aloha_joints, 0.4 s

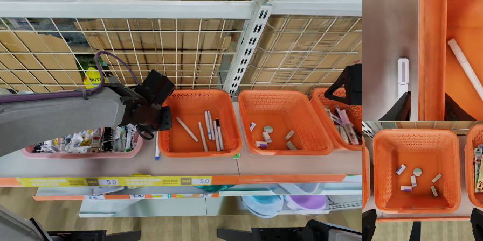R joints -13 75 91 -79 -5 -11, 274 -356 301, 46 -2 -89, -1 -100 1, 90. L joints -38 107 70 -30 -5 -42, 343 58 68, 36 -19 -91, 3 -98 21, 26. Camera 53 4 553, 53 -2 -85, -1 -100 1
[-0.672, 1.866, 1.227, -0.520, -0.079, -0.725, 0.29, -0.223, 1.301, 1.582, -1.382, -0.090, -0.198, 1.00]

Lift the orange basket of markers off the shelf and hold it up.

[-0.669, 1.865, 1.232, -0.522, -0.070, -0.718, 0.00, -0.223, 1.301, 1.582, -1.382, -0.090, -0.198, 1.00]
